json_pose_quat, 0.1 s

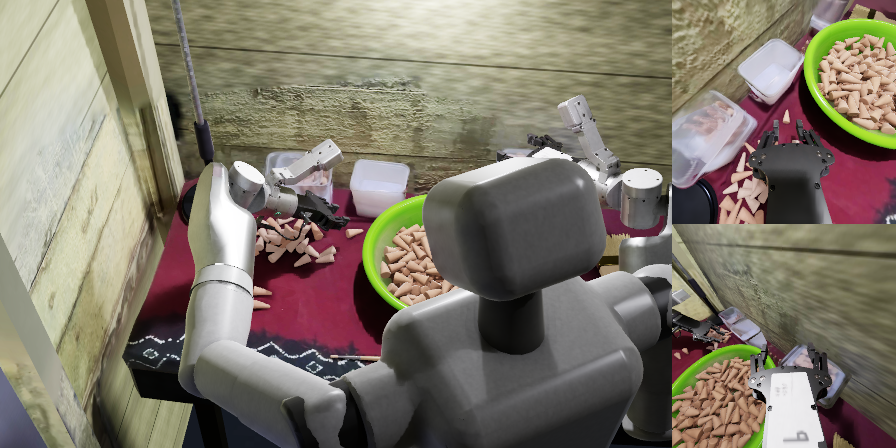R 466 -329 216, 93 26 -27, 26 -96 -2, 70. L 560 -19 77, 14 -75 -65, -98 -18 0, 30. Camera -428 384 1227, 62 -25 -74, -38 -93 0
{"right": {"position": [0.466, -0.329, 0.216], "rotation": [0.089, -0.791, -0.098, -0.597], "gripper": 0.070}, "left": {"position": [0.560, -0.019, 0.077], "rotation": [0.269, 0.696, -0.582, 0.323], "gripper": 0.030}}

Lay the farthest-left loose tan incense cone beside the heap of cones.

{"done": true}
